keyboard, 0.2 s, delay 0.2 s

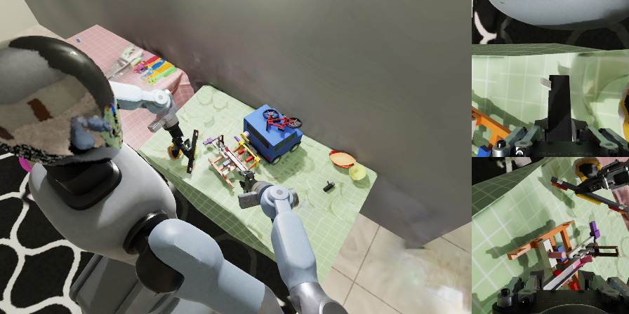R 18 945 522, -35 67 66, -14 -73 67, 39. L -201 1058 683, 36 87 -34, -72 49 48, 27. Camera 1122, 0 84 55, 100 0 0

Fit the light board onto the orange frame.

R> a5 w2 i4 q5 l5 L> d7 r3 s3 i3 e7 l2 x27
